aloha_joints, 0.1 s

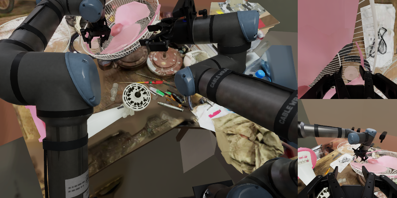R joints -71 -93 -122 2 127 -21, 539 -91 340, 45 78 -42, 87 -50 0, 73. L joints -98 -143 -47 -83 101 -202, 792 117 80, -3 19 -98, -24 95 19, 54. Camera 60 3 746, 49 -14 -86, -16 -98 7
[-1.703, -2.498, -0.823, -1.447, 1.758, -3.530, 0.61, -1.241, -1.616, -2.122, 0.039, 2.210, -0.361, 0.83]

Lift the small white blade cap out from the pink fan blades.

[-1.690, -2.566, -0.722, -1.477, 1.759, -3.517, 0.57, -1.241, -1.616, -2.122, 0.039, 2.210, -0.361, 0.83]
